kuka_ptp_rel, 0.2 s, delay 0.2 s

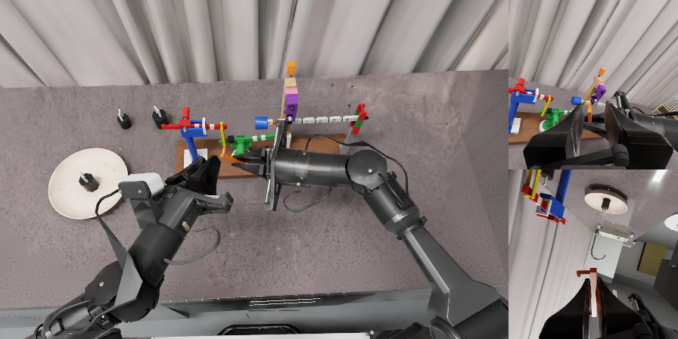R joints 27 86 -79 72 50 82, 310 28 271, 27 92 -29, -94 18 -29, 5. L joints -59 60 -67 61 41 -91, 270 76 337, 89 -42 -18, -28 -82 50, 23. Camera 2 9 852, 45 -1 -89, -3 -100 0

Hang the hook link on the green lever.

R: PTP_REL {A1 0.16, A2 0.24, A3 -1.27, A4 -0.70, A5 0.10, A6 5.55}
R: GRIP(0.0)
L: PTP_REL {A1 -0.02, A2 -0.07, A3 0.21, A4 0.03, A5 -0.28, A6 -0.35}
L: GRIP(23.9)
